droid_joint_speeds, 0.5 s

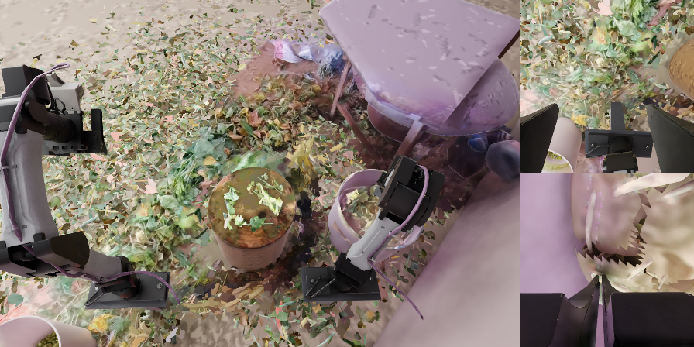R joints -33 108 47 -6 17 109, 306 -536 250, 14 -45 -88, -52 72 -46, 2. L joints 12 85 111 -87 5 9, 274 360 602, 50 2 -87, 2 -100 -1, 87. Camera -162 -48 1218, 50 -3 -86, -3 -100 2

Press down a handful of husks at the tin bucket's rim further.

[-0.04, 0.01, 0.03, 0.00, 0.01, 0.01, 0.98, 0.00, 0.00, 0.00, 0.00, 0.00, 0.00, 0.00]
